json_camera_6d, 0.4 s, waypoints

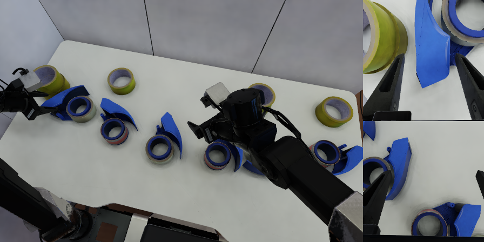R 65 -17 568, -44 -31 84, 83 -51 24, 97. L -436 -62 711, 37 -8 93, 63 76 -19, 60. Camera 690, 0 -42 -91
{"right": {"position": [0.065, -0.017, 0.568], "rotation": [-0.358, -0.800, -0.482, 0.826, -0.512, 0.236], "gripper": 0.097}, "left": {"position": [-0.436, -0.062, 0.711], "rotation": [0.686, -0.649, -0.329, 0.627, 0.756, -0.185], "gripper": 0.060}}

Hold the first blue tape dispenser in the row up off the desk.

{"right": {"position": [0.065, -0.017, 0.568], "rotation": [-0.357, -0.801, -0.481, 0.827, -0.510, 0.237], "gripper": 0.097}, "left": {"position": [-0.433, -0.055, 0.726], "rotation": [0.682, -0.655, -0.326, 0.629, 0.752, -0.196], "gripper": 0.059}}
